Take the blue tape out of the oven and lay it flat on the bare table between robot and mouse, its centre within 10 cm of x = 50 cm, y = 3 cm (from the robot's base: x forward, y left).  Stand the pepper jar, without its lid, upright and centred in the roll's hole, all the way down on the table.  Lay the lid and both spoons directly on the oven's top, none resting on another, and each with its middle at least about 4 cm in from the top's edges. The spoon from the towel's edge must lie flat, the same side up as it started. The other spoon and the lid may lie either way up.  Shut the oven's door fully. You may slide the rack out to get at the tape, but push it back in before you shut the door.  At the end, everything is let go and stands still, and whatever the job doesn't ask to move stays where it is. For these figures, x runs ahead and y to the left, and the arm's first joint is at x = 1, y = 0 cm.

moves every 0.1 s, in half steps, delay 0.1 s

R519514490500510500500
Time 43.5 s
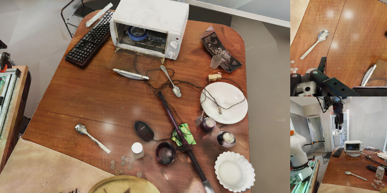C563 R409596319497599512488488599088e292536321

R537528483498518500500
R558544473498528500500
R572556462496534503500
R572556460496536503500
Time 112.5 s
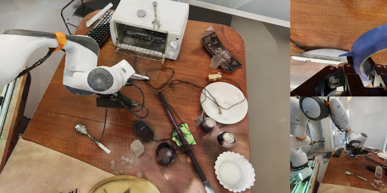C563 R471686358503587549400499508021e375562300

R436504443498484498490
R436512443498486500490
R436522443498486500490
R438526445498486500490
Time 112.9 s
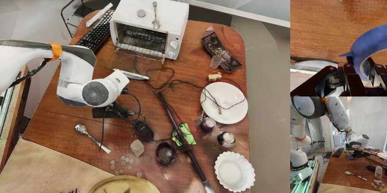C563 R465689349500587550400500501021e372561296

R443540446498490498490
R452546450498492498490
R458550461498494498490
R471538475
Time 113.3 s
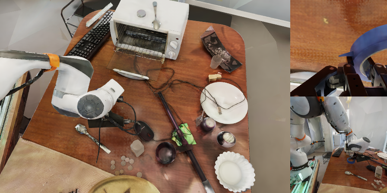C563 R459694342498587550400499498021e371562293

R478538482
R485534485495498497490
R487534486495498495490
R487532486495498495490
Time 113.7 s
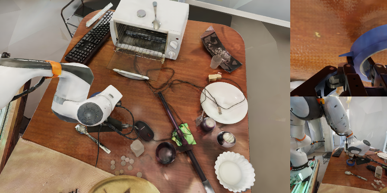C563 R457699340497586550400498498021e372564291

R489528488495498495490
R490526490495498495490
R492526491495498495490
R493526493495498495490
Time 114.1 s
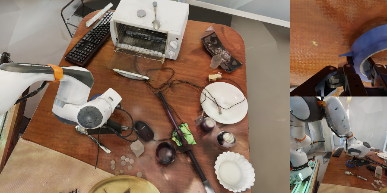C563 R456702340497586550400498498021e373566290

R493526495495498495490
R495520497495498495490
R495514497495498495490
R497510494495496495490
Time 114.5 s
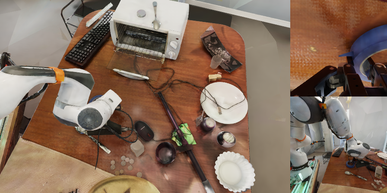C563 R456704340497586551400498498021e374567290

R497510494495496495490
R497510494495496495490
R497510494495498495490
R497510494495498495490
R497510494495498495490
R497510494495498495490
R497510494495498495490
R495510495495498497490
R495510495
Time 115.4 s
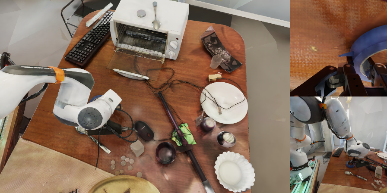C563 R456704340497586550400498498021e374567290

R495510495
R495510495495498497522
R495510495495498497522
R495508495495498497522
R493506497498500498514
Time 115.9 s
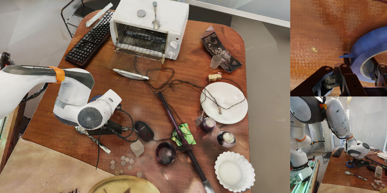C563 R457705339498587549400499497039e374567290

R493504497
R491502498
R491502498
R491502498
R491502498
R491502498
R491502498
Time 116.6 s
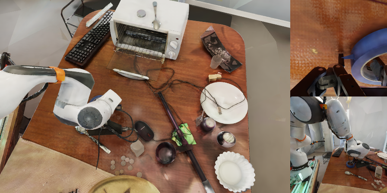C563 R456705339498587549400499497043e374567290

R494500499
R497476486
R499452474
R498426458498496498500
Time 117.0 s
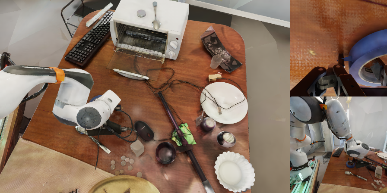C563 R456705338499587549400500497043e373566290

R494404446498494500500
R480404437496478501500
R470412428492466500500
R463430426489456498506
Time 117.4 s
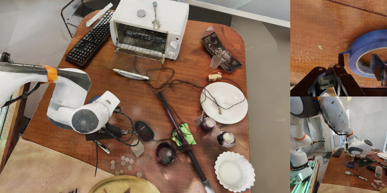C563 R456695329498589546401503490043e369561290

R464442428487450498506
R466450429487448498507
R468454429487446498500
R470454426487446498506
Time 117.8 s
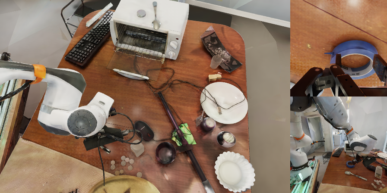C563 R452689319491592538406504466052e364556291

R469454422487446498500
R469454422487446498507
R472456426487450498500
R477462441490462500500
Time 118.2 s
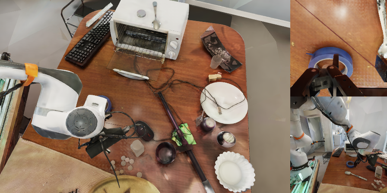C563 R448685308485595528419504442059e361554292

R478466451490468500500
R480468457492470502500
R478470459492474502500
R479472463494478503500
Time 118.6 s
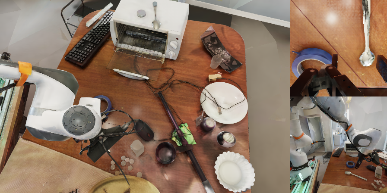C563 R447682302483596522429504430059e359552293

R480474469494482503500
R481476473494484503500
R481478475494486503500
R479478476494486503500
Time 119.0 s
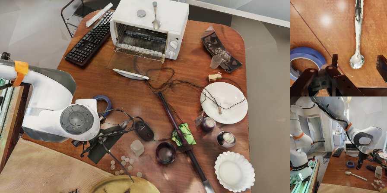C563 R446681299483597518435503424059e358551294

R477478474494486503500
R478480480497490505500e482492493
R479482484497494505500e484494493
R482484491499496506500
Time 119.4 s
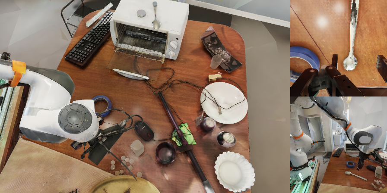C563 R446680296483597515439502421059e357550294

R485486497
R485488499
R488488500
R488488500
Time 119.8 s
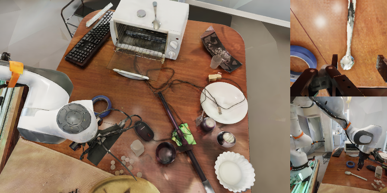C563 R445680295483597515440501420059e357550293

R490488500
R489488498
R489488498
R489488498
R489488498
R489488498
R491490498
R498492498
R500494498
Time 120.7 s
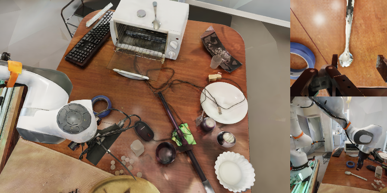C563 R443679295481597515440501420059e356550293

R502494500
R502494500
R504494499
R504494497
R504496497
R502496498
R502496500
R502496500
R502496500
R502496500
R502520502498502500494
R503546504498502500494
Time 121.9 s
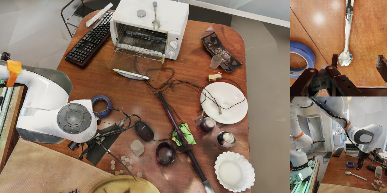C563 R443678295480597515440500420057e356550292

R502574508500504500483
R505598513500504500488
R509586515502504498491
R509588517501504496494
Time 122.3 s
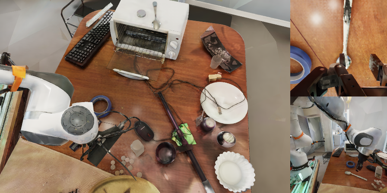C563 R442686295478597514440498420041e359553290

R511580516501504496494
R511566512499504494494
R509560513
R507556513
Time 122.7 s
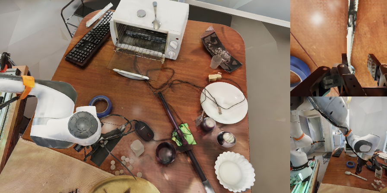C563 R442694296479597515440499420034e362557287

R506546511
R504544511
R502542512
R502542510
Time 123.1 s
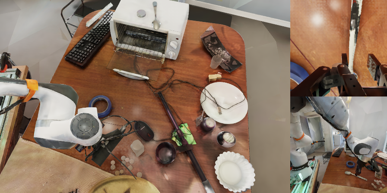C563 R442698297479597515440499420034e363559286

R502536510
R502536510
R502536510
R502538512
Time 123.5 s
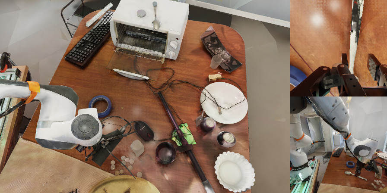C563 R442700297479597515440499420034e364560286

R502538512
R504532511
R504528509
R505524507
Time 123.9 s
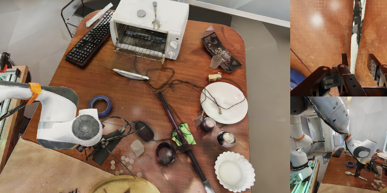C563 R441702298479597515440499420034e365561285

R505522507
R505520507
R505520507
R505520507
R506520509
R506520509
R503520507
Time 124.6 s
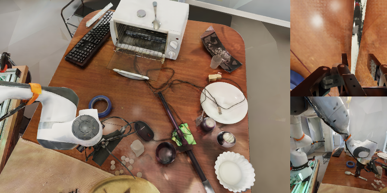C563 R442703298480597515440500420034e365561285

R501516506
R501514504
R501514504
R501514506
R501514506
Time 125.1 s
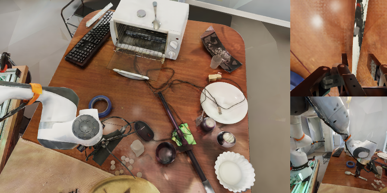C563 R442704298480597515439500421034e366561285

R501512506
R501510504
R503508504
R503508504
R503508504
R503508504
R503508504
